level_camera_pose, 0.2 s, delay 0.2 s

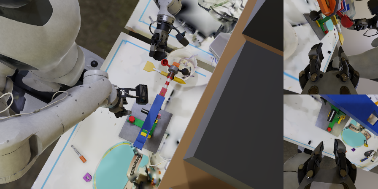R -64 972 238, 31 95 -1, 6 -3 -100, 32. L 58 1019 481, -26 27 -93, -50 -86 -11, 48. Camera 1199, 0 96 29, 100 0 0
R484743309531595499506497400032 L515755370474527407450414489048

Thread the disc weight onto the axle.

R475749302528596495492498400032 L509757370472532409439422491049
